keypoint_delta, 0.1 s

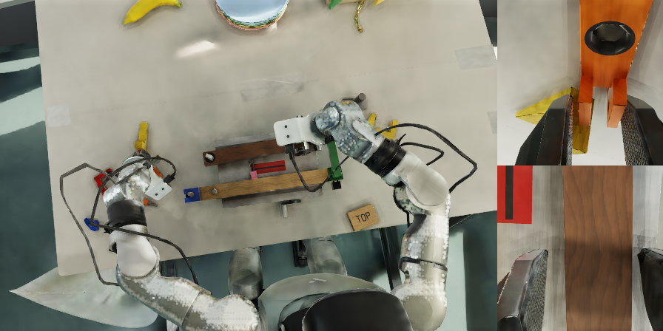R 99 746 169, -43 90 -8, -19 0 98, 42. L -263 814 148, -21 85 48, -78 15 -61, 21. Camera 833, 0 99 16, 100 0 0

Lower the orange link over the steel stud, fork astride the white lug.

R499504499504503497502502506 L500500500516497513484503488
